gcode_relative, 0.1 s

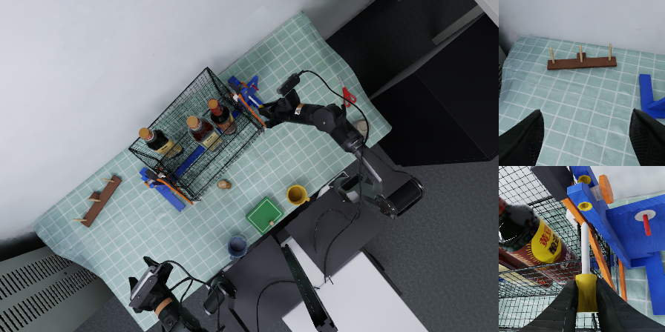R 388 -209 235, 63 40 -67, 13 -90 -42, 14. L 238 359 300, 79 25 -56, 27 -96 -5, 60. Camera 252 -44 1085, 3 -2 -100, -63 -78 0

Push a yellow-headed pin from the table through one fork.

T1 G91 G1 X2.1 Y0.9 Z-0.7 A0.3 B-0.4 C-0.5 S0.0
T2 G91 G1 X0.0 Y0.0 Z0.0 A0.0 B0.0 C0.0 S60.0
